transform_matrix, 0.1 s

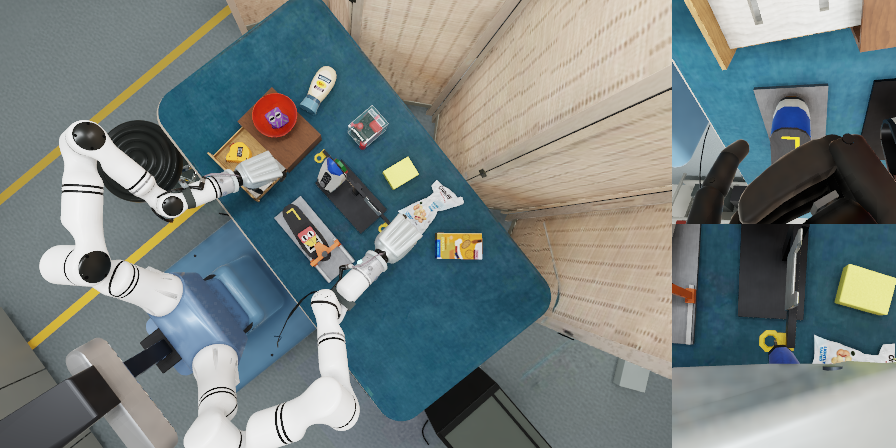R 568 -136 224, 8 32 -94, 99 10 12, 21, tips -30 86 132, -35 121 133, -30 80 72, -46 83 66, -64 89 60. L 382 190 155, -12 -49 -86, 99 -11 -7, 57, tips 35 66 138, 39 137 135, 32 81 71, 49 85 65, 65 90 57. Camera 438 -59 1235, 2 3 -100, 78 -63 -1
right matrix: -0.138 0.987 0.084 0.568 0.942 0.104 0.319 -0.136 0.306 0.123 -0.944 0.224; gripper: 0.021; thumb: -0.030 0.086 0.132; index: -0.035 0.121 0.133; middle: -0.030 0.080 0.072; ring: -0.046 0.083 0.066; little: -0.064 0.089 0.060
left matrix: 0.059 0.991 -0.120 0.382 0.865 -0.111 -0.489 0.190 -0.498 -0.075 -0.864 0.155; gripper: 0.057; thumb: 0.035 0.066 0.138; index: 0.039 0.137 0.135; middle: 0.032 0.081 0.071; ring: 0.049 0.085 0.065; little: 0.065 0.090 0.057

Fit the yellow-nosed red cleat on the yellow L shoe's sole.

right matrix: -0.152 0.980 0.127 0.561 0.970 0.123 0.208 -0.123 0.188 0.155 -0.970 0.220; gripper: 0.000; thumb: -0.030 0.085 0.132; middle: -0.029 0.080 0.072
left matrix: 0.060 0.991 -0.120 0.382 0.866 -0.111 -0.488 0.190 -0.497 -0.074 -0.864 0.155; gripper: 0.064; thumb: 0.035 0.066 0.137
